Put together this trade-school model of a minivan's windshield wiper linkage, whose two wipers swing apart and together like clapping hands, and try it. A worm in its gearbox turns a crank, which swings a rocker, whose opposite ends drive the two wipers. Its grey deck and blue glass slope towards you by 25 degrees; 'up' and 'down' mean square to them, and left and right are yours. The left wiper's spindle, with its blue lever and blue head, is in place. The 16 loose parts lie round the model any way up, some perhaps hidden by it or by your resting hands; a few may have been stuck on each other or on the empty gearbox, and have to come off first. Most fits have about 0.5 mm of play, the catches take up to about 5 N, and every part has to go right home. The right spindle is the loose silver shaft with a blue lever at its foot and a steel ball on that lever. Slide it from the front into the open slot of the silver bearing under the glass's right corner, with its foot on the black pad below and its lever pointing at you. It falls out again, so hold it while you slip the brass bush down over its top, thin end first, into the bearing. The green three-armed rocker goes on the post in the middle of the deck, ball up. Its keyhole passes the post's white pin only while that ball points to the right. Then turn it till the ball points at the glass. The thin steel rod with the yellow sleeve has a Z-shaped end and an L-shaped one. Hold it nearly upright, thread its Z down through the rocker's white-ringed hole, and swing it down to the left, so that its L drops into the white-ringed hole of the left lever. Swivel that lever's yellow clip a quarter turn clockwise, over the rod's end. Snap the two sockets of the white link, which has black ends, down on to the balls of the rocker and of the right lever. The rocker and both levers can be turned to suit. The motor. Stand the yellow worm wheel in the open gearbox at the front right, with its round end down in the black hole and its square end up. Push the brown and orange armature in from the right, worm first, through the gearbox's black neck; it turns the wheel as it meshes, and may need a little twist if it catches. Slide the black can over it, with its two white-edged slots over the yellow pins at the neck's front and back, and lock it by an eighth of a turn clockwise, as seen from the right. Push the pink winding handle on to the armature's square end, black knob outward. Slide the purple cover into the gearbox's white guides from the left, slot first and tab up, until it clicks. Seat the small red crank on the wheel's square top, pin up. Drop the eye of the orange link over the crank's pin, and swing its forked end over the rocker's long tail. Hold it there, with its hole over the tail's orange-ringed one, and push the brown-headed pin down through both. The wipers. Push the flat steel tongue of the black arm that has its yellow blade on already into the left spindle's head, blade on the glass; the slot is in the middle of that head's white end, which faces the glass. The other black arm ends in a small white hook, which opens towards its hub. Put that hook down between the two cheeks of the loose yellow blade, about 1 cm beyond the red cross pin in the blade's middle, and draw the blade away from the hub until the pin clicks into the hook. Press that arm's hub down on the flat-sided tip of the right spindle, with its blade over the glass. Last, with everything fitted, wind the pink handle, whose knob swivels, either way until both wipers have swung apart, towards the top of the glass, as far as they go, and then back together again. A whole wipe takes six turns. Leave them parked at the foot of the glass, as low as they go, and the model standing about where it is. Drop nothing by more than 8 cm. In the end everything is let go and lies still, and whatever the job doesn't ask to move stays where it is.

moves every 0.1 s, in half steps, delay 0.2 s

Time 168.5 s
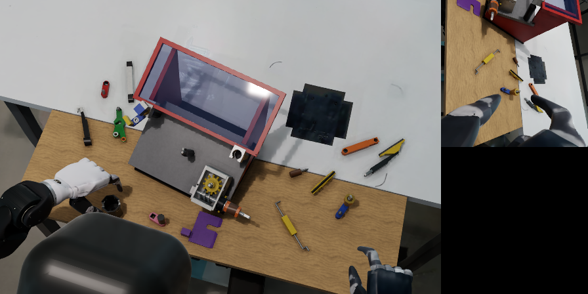C566 R561775318473562574528431567034e591747217 L439814359521596483561501579056e369801309

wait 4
L502508499
L504516499
L505518496
L504518494
L504514494
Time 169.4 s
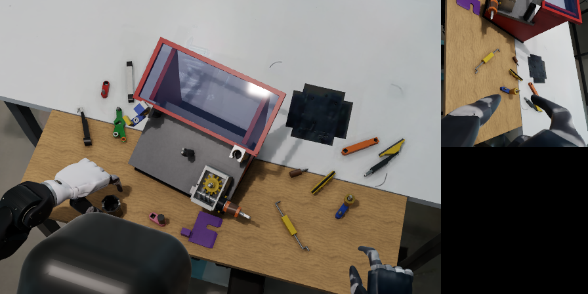C566 R561774318474562574527431567034e591746217 L439816360520596483561501580056e369801309

L505514496
L505512496502500499500
L505512496e510514486
L504510494e511512488
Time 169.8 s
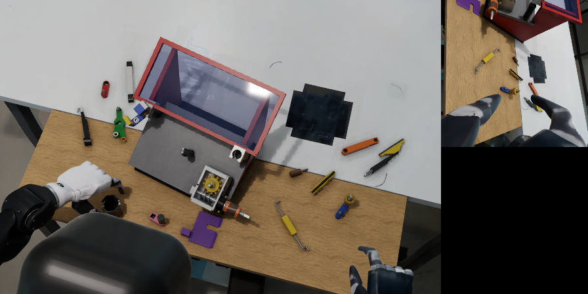C566 R561774318473562574527431567035e591746217 L439819359521597484560500580056e370803307

L503504497499500498481
L500502500499500498481
L500500500500500500492
hold
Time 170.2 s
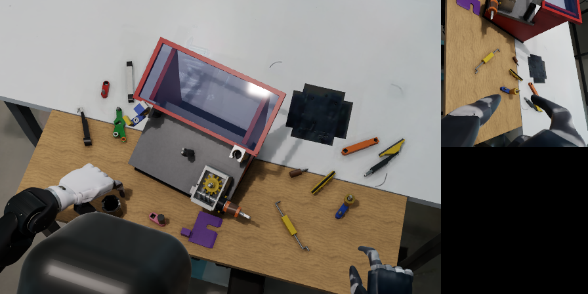C566 R561774318473562574527431567035e591746217 L440820359521597484561500579048e371804305

hold
hold
L502500499499500498460
L500500500500500500460
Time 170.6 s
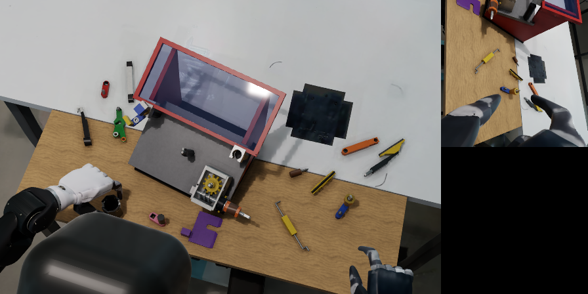C566 R561774318473562574527431567035e591746217 L440820359521597484561500579043e371804305

L500500500500500500467
L500500500500500500467
L500500500500500500467
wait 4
R479490512504488507521 L512474498
R459482522507474514521 L523446494
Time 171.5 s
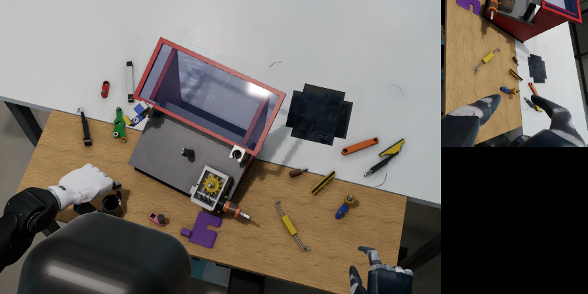C566 R561774318473562574527431567035e591747218 L440820359521597484561500579038e371804306

R446474535508468516511 L542440494504508486490
R445472542508468516500 L555450494507516472490
R440464546510468516500 L561462486504516467490
R440462546510470516500 L561468481501514466490
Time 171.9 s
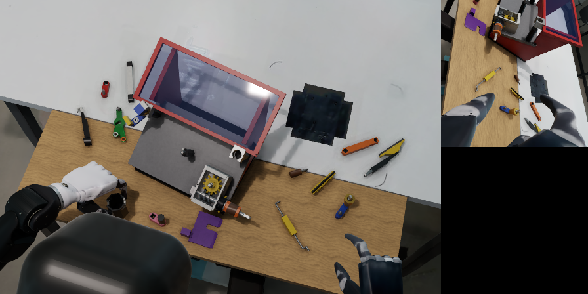C566 R553773322456558569522433571053e591749221 L445812357525595483563497577038e373804310

R457468534510480511500 L542480488499508477490
R455468534510480511500 L538478487497506480490
R443474536506476513500 L549466481497510473490
R446474535506478513500 L545468483500510475490
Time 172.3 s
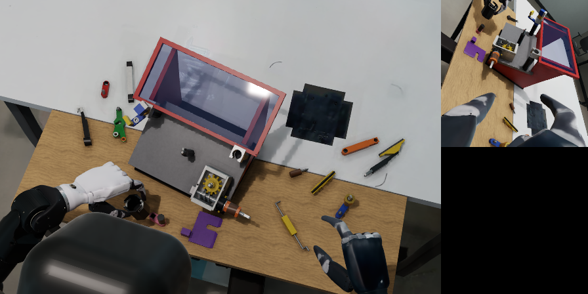C566 R544769328440551562516433572053e592757229 L455806354542589481568484572038e378808308

R442470535508480512500 L541468484498506475490
R434474537505478513500 L541462484497506473490
R434472535505478513500 L540462482497508473490
R434470535506480513500 L537462483495506474490
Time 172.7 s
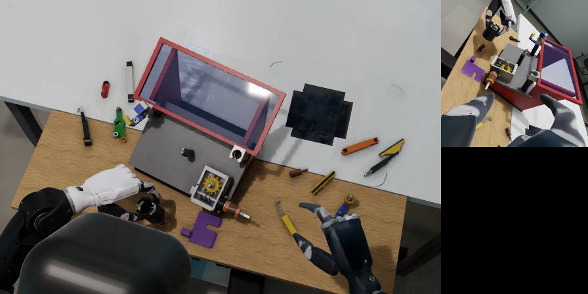C566 R534766334428546553511433574053e592764239 L463800350555580476568474568038e383811307

R428474535504482511500 L536458481493506473490
R431478532502484512500 L535460484493506473490e551522487
R428476531504486511500 L533456485493504473490e556522485
R423482528501486510500 L534450482492504469490
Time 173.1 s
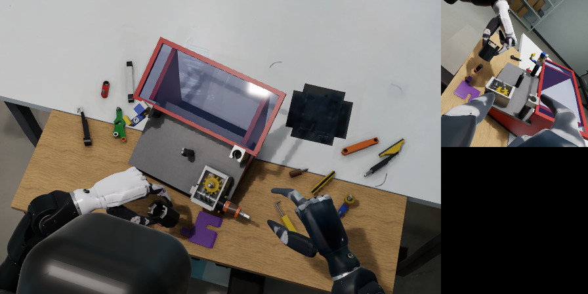C566 R522764340420540544508434575053e590771252 L470793346567569470566465566038e390814305

R432482523501488508500 L529458486494504475490
R437484519502492506500 L527454487490502472490
R435490520 L529442486486504465490
R439496519 L529438486481502462490
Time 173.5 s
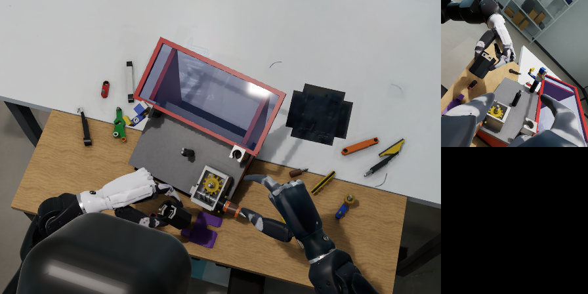C566 R509762345415537538506436577053e585778266 L476784343578552464560456567038e400818302

R446496516503496503500 L526442489480500465490e572514475
R467496509 L521444493478500465490e574512475
R484494503 L518444496477500463490
R494496502 L513452502474498467490
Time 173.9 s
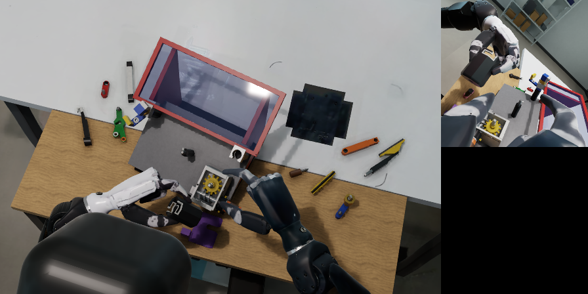C566 R501764348414537536505437577053e581781273 L481774341586529459550452572038e410820299

Re509482508 L513456506471496470490
Re511478507 L510462509469496472490
R503494503 L510466509469496472490
R503494503 L510474516468496475490
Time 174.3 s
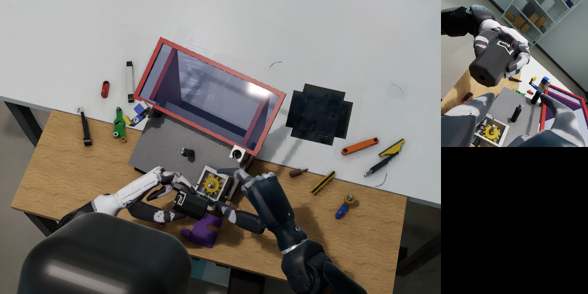C566 R499764348414536536506437577053e580781275 L484765342590503457540457581038e422821295

Re505490502 L505486509480498486490e552494478
Re505490502 L501492504494498494490e530496488
Re504492501 L499498503e513498495
Re503496501 Le508498497
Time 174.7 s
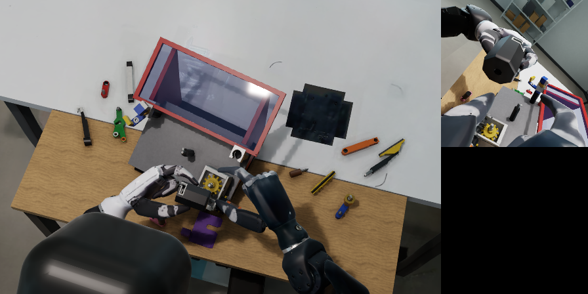C566 R500763348414536536505436577053e581779276 L485760344590484460533465588038e432820290

hold
hold
hold
hold
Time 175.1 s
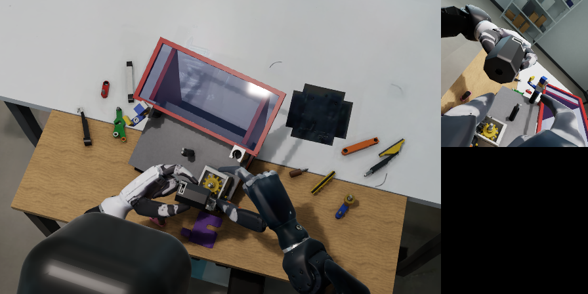C566 R500763348414536537506436576053e581779276 L485760344590483461532466588038e434820290

L500498500e511498501
L502490499501500497490e506498504
L502480499504500494490e493500511
L503474497506502492490e481502517
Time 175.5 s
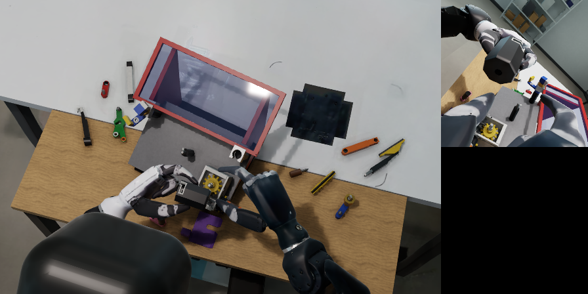C566 R500763348414536537506436576053e581778276 L485760344591484461532466588038e434820290

L506470492507504489490e472502522
L507466489507504489490e467502528
L509464489507506489490e462502532
L509464489506506487490e458500538
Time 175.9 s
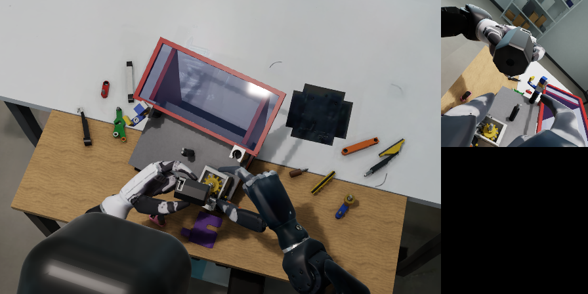C566 R500763348414536537506436576053e581778276 L485755344589477461528462588038e430820293

L506466487502506487490e452498540
L507474489496508489490e448496539
L510482492492508490490e447492541
L511490494489506491490e445490542
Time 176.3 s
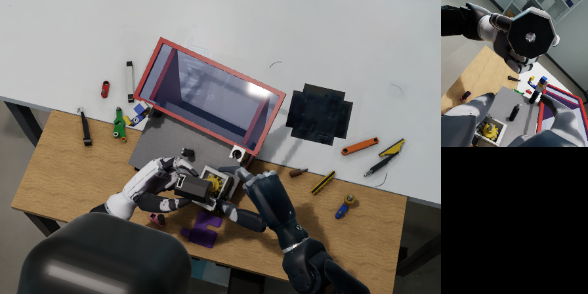C566 R500763348414536537506436576053e581778276 L486748343586468459526459587038e423820298

L510502499484506495490e445488542
L512512504481506500490e447484541
L511520509480504503490e448482541
L511530513477502506490e448480541
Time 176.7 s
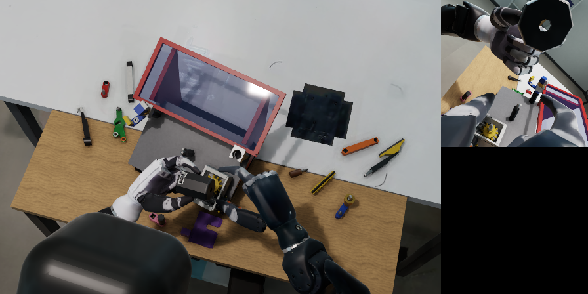C566 R500763348414536537506436576053e581778276 L487746343582458461526467591038e413818305

L511540515473500509490e451478536
L510548518475498513490e454478533
L508550516477498514490e457478529
L504550518479496513490e462478526
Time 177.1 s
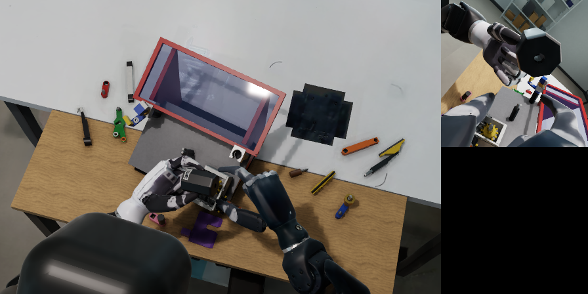C566 R500763348414536537506436576053e581778276 L488753347583454470526486595038e403815312

L501548516482496515490e467482522
L500542513486496513490e472484518
L499532509489496510490e479486513
L499520504494500506490e488492508
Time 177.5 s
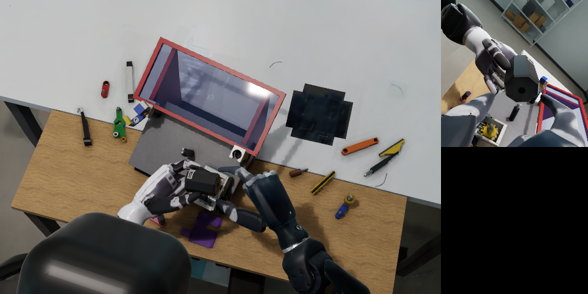C566 R500763348414536537506436576053e581778276 L489763351589458481523504597038e397812317

L501508502e493496504
hold
hold
hold
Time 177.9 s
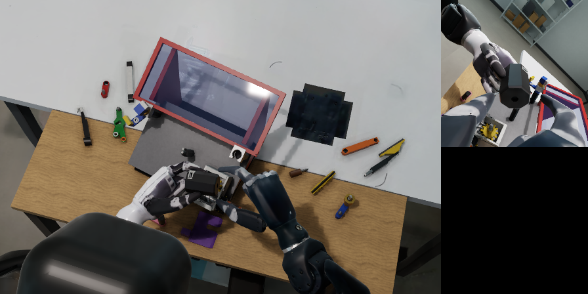C566 R500763348414536537506436576053e581778276 L489766352590460483522507597038e395810318

hold
R494502502
R487504505499502503500
R483504506
R479502505
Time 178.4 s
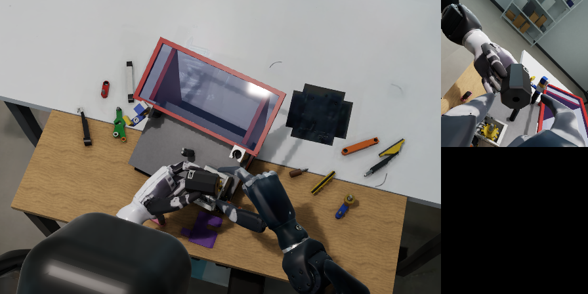C566 R499763349414536537506436577053e581779276 L489766352590460483522507597038e395810318

R480500505e495494523
R481498506499500503500e497488522
R489492506
R491492505
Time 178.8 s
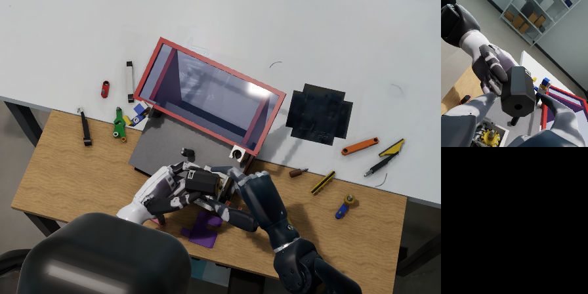C566 R495765349414535536507438578053e579779279 L489766352590460483522507597038e395810318

R489498504
R489500504
R491500503e505476520
R495496504500502500484e507476514
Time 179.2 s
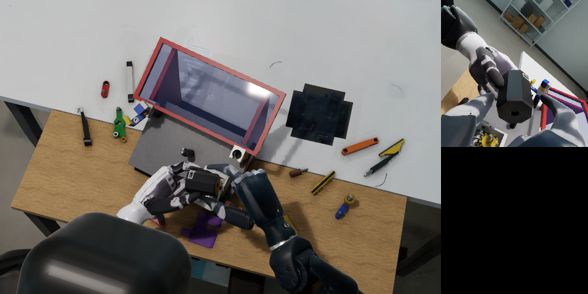C566 R494764350414535536507437578053e579778281 L489766352590460483522507597038e395810318

R502490506502502499484
R503488503504500499494
R502496499
Re497508497
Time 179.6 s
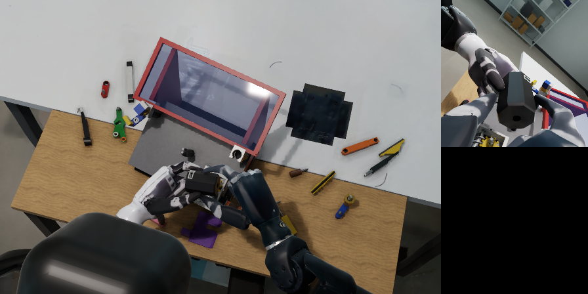C566 R493765350414535536508438578043e579775284 L489766352590460483522507597038e395810318

Re497508497
R500502500500500500460
R498502501500500500460
R500498500500500500467
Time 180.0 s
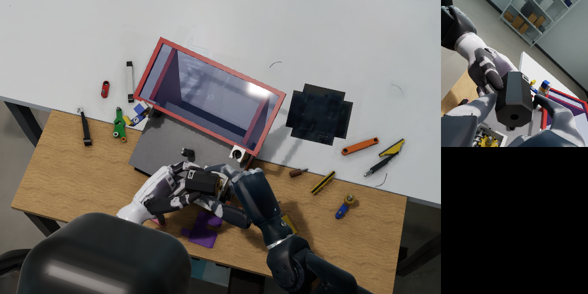C566 R493764350414535536508438578040e580775284 L489766352590460483522507597038e395810318

R500498500501500502467
R500500500500500500467
hold
hold
hold
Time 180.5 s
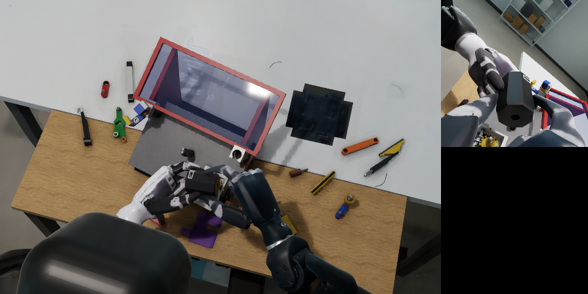C566 R493764350414535536508438578038e579775284 L489766352590460482522507597038e395810318

hold
L500500500500500500527
L500500500500500500527
L500500500500500500520
L500500500500500500506
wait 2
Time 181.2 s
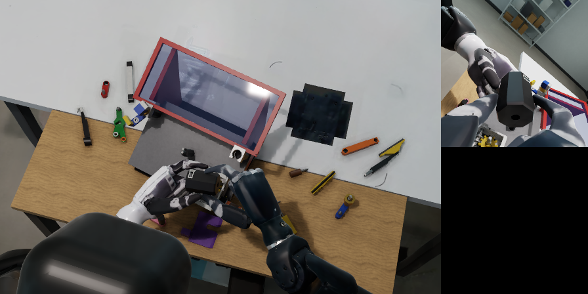C566 R493764351414535537508438578038e579775284 L489766352590460482522507597054e394810318

hold
L492504501
L482508504
L485506505
L486508507e470476523
L483506506e467472528
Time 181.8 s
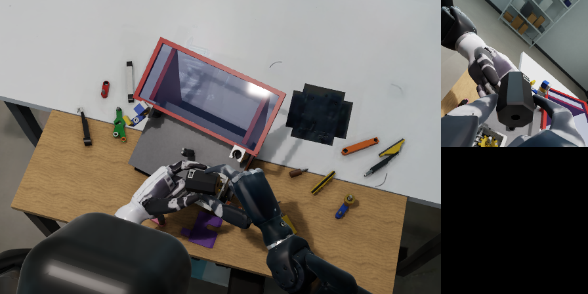C566 R493764351414535537508438578038e579775284 L488766351590460481523506597055e393809319

L485512505
L486506507
L486508507
L485508505
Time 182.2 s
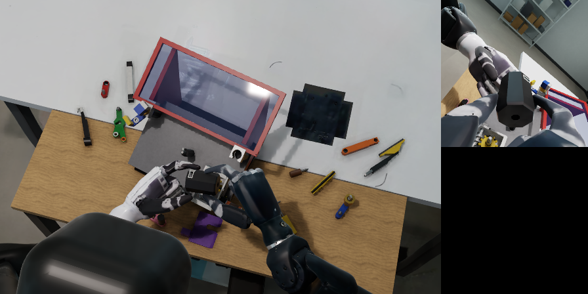C566 R493764351414535537508438578038e579775284 L485767352590460482523507597055e387806320

L491506503e486488509
L495504504e491490510
hold
hold
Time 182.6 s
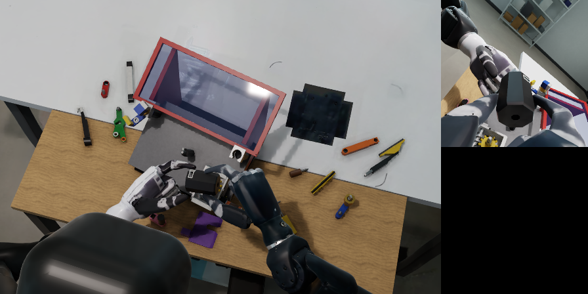C566 R493764351414535537508438578038e579775284 L483769352590460482523507597055e385805321

hold
hold
R519522494501504497490 L477506506501498502482
R539544489504506494490 L455512509504496505482
R535542490501504496490 L460512507504498505492
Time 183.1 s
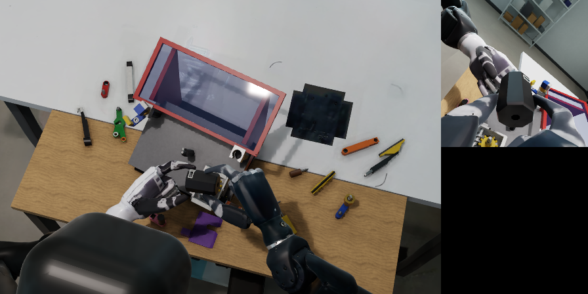C566 R494765350414535537508436577038e580776282 L482768353590460482523507597052e382804321

R544546491499508496490 L467510507506496513500
R549550483501508497490 L466504505512494517500
R557558481499510498490 L463502504515492520500
R558562478497512499490e520500436 L460504507516492522500
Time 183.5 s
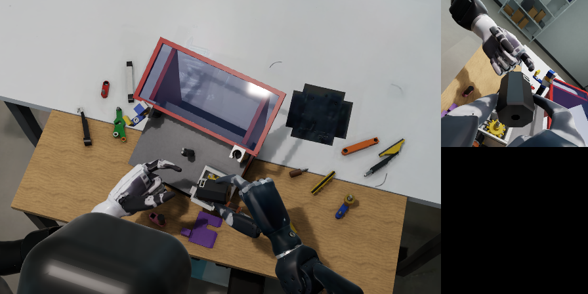C566 R499772348416537540507435575038e582777275 L476770354592466482521504598042e376800320

R559560476498514501490e516500435 L460502505516494522500
R561556475498514501490 L456502507518492521500
R561558475494514506490 L456502507516492522500e449442505
R561560473491516511490 L456504507516492522500e449436507
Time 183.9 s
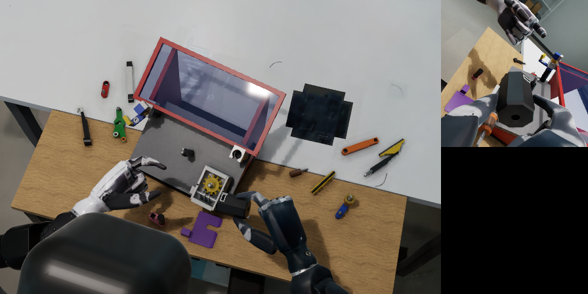C566 R509782344419537546512434574038e585777264 L468770355597480483516497599042e367793321

R556562472490516514490 L459504503517494524500
R549568481485516518490 L455500505519494523500
R545574489480516522490 L451502506519492525500
R532558495486512520490 L460504505514494523500
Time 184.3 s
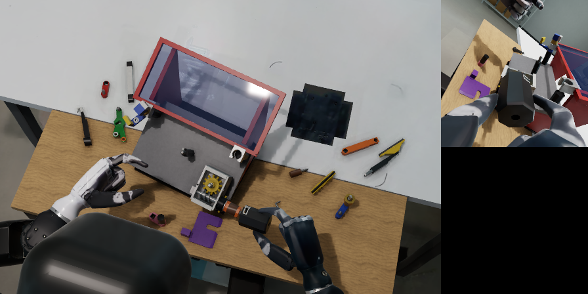C566 R520792340421533552524439575038e586779254 L460771356599496488512489599042e358782320

R520552504484510522490 L455504505517492524500
R515556512480508528490 L446504508520490529500
R498544518487506519490e471540501 L437506509522490533500e457412485
R480528522494502508490e469540508 L436506509522490535500e461408484
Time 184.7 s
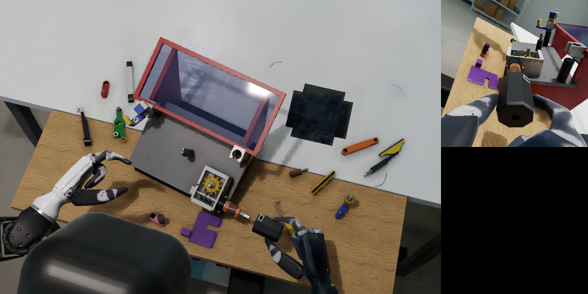C566 R526804340421528555538452579038e583783250 L452771358599513493510479597042e350771319

R477514512498500507490 L437506507522490535500
R486506503 L439506506522490533500
L439508506522490533500
L437508509522490533500
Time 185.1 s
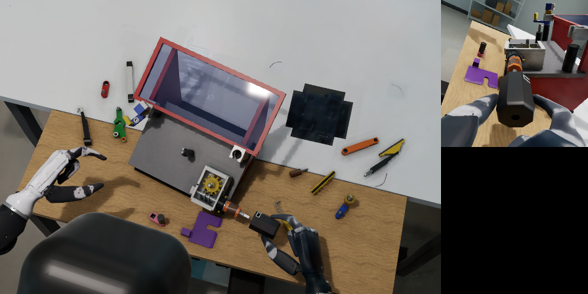C566 R524809343420525554542458581038e580789251 L440772360594534504509466594042e343756315

L436510509520490533500
L436510509520488533500
L459508503512492521500
L465510502509494520500
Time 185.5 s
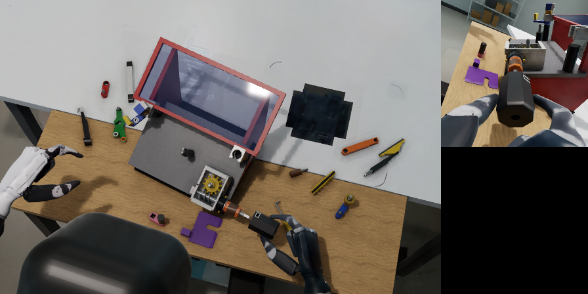C566 R524809343420525555542459581038e579789251 L429772361584551516511454588042e340743310

L463508502513494521500
L460508505513494521500
L475508502505496513500
L479508501504496511500
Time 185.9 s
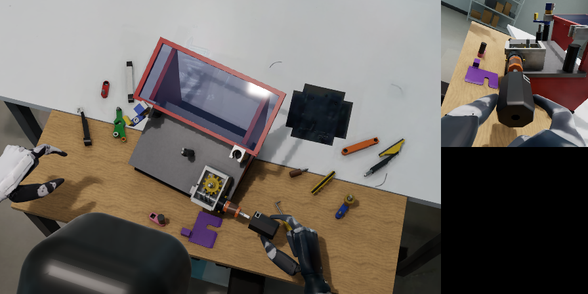C566 R524809343420525555542459581038e579789251 L421773362575561526514447583042e339734308

L479504501508496512500
L481504500508498512500
L482506502506498511500
L482506502506498511500
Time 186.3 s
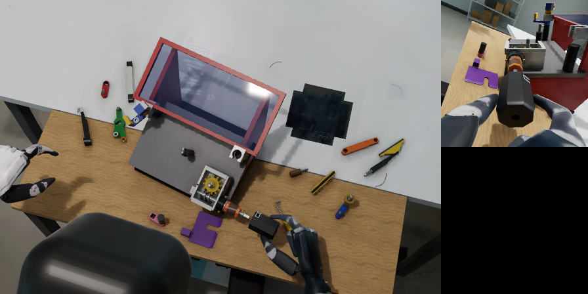C566 R524809343420525555542459581038e579789251 L417773362570564530516444581042e339730307

L482504502506498511500
L484504501505496509500
L490504501503498508500
L496504499
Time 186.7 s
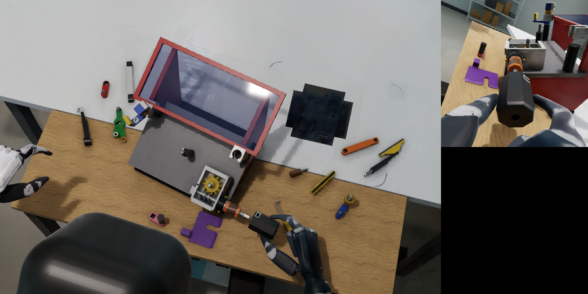C566 R524809343420525555542459581038e579789251 L415774363567567533517442580042e339728307

hold
hold
hold
hold
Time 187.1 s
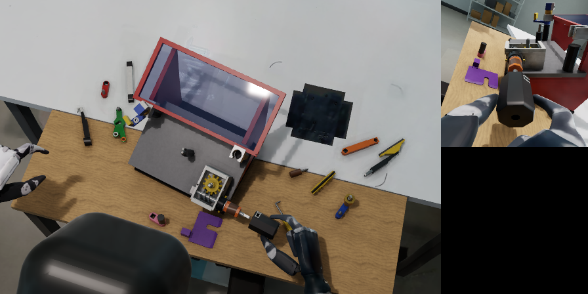C566 R524809343420525555542459581038e579789251 L414774363565568535518442580042e339727307

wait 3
R493500504
R486500509
R480498511
R479496512
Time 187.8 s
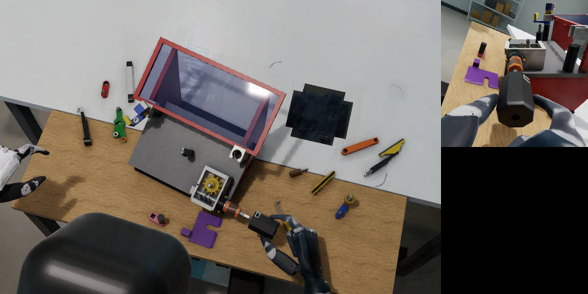C566 R524809343420525555542459581038e579789251 L414774363565568534518442579042e339727307

R477494512499498503490
R476494510
R476494510
R476494510
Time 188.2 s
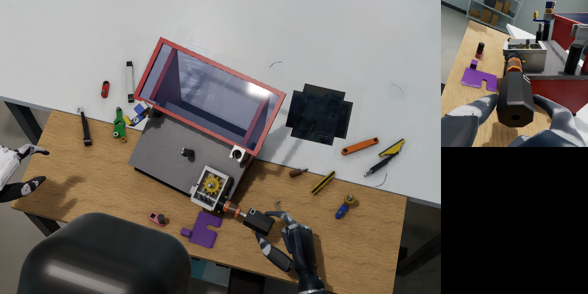C566 R521809345420525555543459581038e577791253 L414774363565568534518442579042e339727307

R477494512
R477494512499500503490
R476494510
R478494510
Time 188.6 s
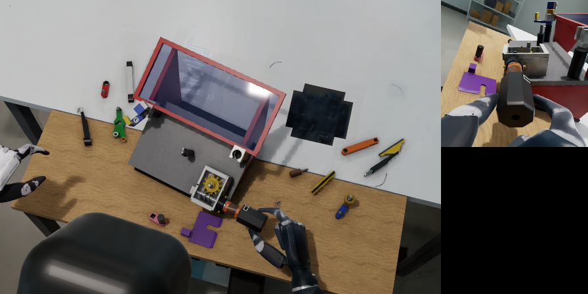C566 R518809347420525555543460581038e576793255 L414774363565568534518442579042e339727307

R482494508
R484496508
R484496508
R484496508
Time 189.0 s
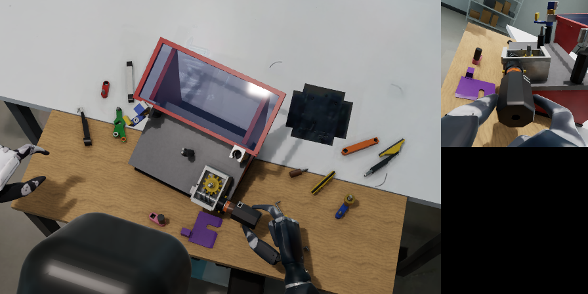C566 R514808349420525555543460581038e574794257 L414774363565568534518442579042e339727307

R489496506
R492496503
R496496501
R496498501
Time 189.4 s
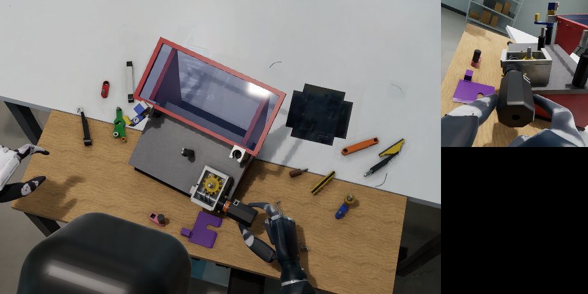C566 R513808350420525555543460581038e573795259 L414774363565568534518442579042e339727307

hold
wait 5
R498504501496498501490
R496510501494498502490
R498508501
